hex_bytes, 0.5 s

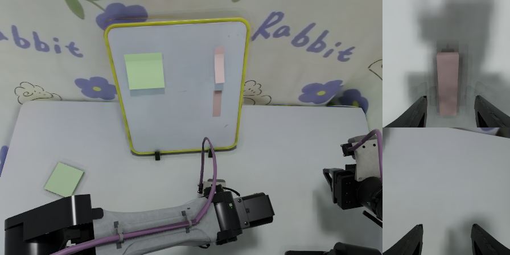R 315 574 136, -9 81 58, 99 -1 16, 43. L 43 694 34, -1 100 0, 100 1 -5, 43. Camera 728, 0 92 38, 100 0 0

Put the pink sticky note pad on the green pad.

80080080080080080082F806804881800800800875
